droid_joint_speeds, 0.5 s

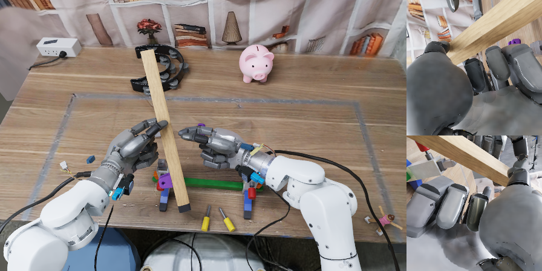R joints -61 -11 -6 -126 28 -57 24, 457 53 229, -10 97 20, -61 -22 76, 40, tips -40 -140 235, -39 -190 235, -9 -140 134, 11 -142 126, 27 -153 114. L joints 79 13 -4 -144 -42 51 16, 480 102 249, 47 -87 14, 61 21 -76, 26, tips -39 151 227, -39 186 228, -13 148 138, 9 151 137, 24 157 119. Camera 111 -3 786, 53 2 -85, 3 -100 0

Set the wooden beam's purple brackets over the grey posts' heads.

[0.03, 0.03, -0.12, 0.02, -0.05, 0.02, -0.07, 0.56, 0.000, 0.000, 0.000, 0.000, 0.000, 0.000, 0.000, 0.000, 0.000, 0.000, 0.000, 0.000, 0.000, 0.000, 0.000, 0.00, 0.00, 0.00, 0.00, 0.00, 0.00, 0.00, 1.00, 0.000, 0.000, 0.000, 0.000, 0.000, 0.000, 0.000, 0.000, 0.000, 0.000, 0.000, 0.000, 0.000, 0.000, 0.000]
